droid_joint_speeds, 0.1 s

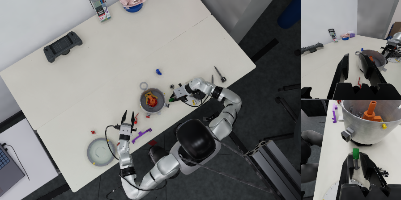R joints -29 -58 29 -6 27 15 57, 252 -85 45, 10 79 -60, 99 -12 1, 15. L joints 5 70 5 -25 -62 0 -22, 291 148 188, 71 -69 -8, -70 -71 -4, 25. Camera 76 163 1440, 17 -10 -98, -56 -83 -1

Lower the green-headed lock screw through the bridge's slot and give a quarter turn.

[-0.06, -0.35, -0.30, -0.34, 0.32, 0.30, 0.08, 0.95, -0.54, 0.14, -0.27, 0.28, -0.34, 0.39, -0.33, 0.70]
